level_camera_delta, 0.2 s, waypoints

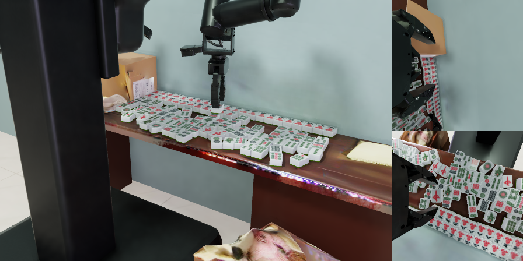R 77 459 1331, 0 100 0, 26 0 97, 45. L -195 265 1538, 54 56 63, 76 1 -66, 82. Camera 534, 0 39 92, 100 0 0

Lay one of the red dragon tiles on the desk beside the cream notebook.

R548500452500501500487
